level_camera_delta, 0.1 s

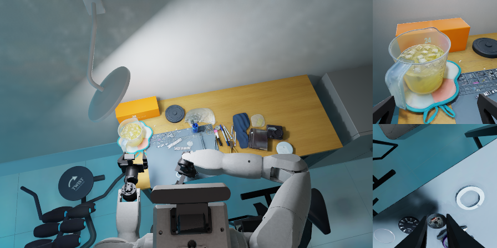R 9 1298 330, 2 100 -3, -93 2 38, 21. L -251 1189 399, -4 32 95, 100 2 3, 89. Camera 1327, 0 90 43, 100 0 0

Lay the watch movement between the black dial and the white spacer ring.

R499503505502501500498
